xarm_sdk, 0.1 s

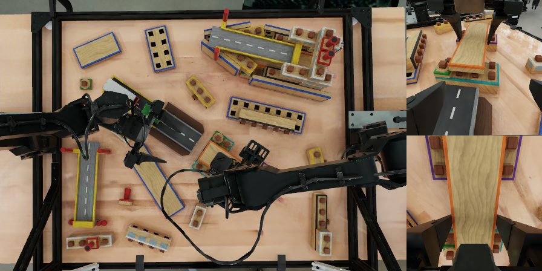R -88 -94 67, 0 0 -100, -83 56 0, 63. L -13 87 108, -43 -83 -35, -90 44 4, 79. Camera -3 -2 851, 2 0 -100, -1 -100 0
right.set_servo_cartesian([-88.3, -93.8, 66.5, -180.0, 0.1, -123.9])
right.set_gripper_position(674)
left.set_servo_cartesian([-12.6, 87.0, 108.2, 173.8, -69.6, -110.5])
left.set_gripper_position(840)

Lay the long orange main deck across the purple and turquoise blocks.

right.set_servo_cartesian([-88.3, -94.7, 64.9, -180.1, 0.9, -124.1])
right.set_gripper_position(235)
left.set_servo_cartesian([-12.6, 87.0, 108.4, 173.9, -69.6, -110.6])
left.set_gripper_position(846)
